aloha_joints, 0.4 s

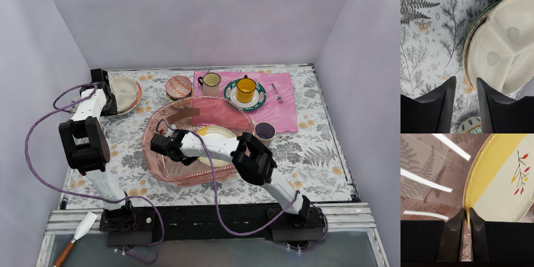R joints 66 131 108 -63 32 27, 243 55 54, 52 -16 -84, 49 -75 45, 4. L joints 10 107 85 -45 -18 -91, 437 405 116, 32 37 -87, 89 18 41, 28. Camera -208 18 982, 51 1 -86, -1 -100 -2
[0.178, 1.873, 1.485, -0.779, -0.306, -1.585, 0.30, 1.151, 2.285, 1.877, -1.098, 0.550, 0.469, 0.04]

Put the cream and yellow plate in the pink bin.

[0.178, 1.873, 1.485, -0.779, -0.306, -1.585, 0.29, 1.148, 2.298, 1.849, -1.022, 0.491, 0.484, 0.00]
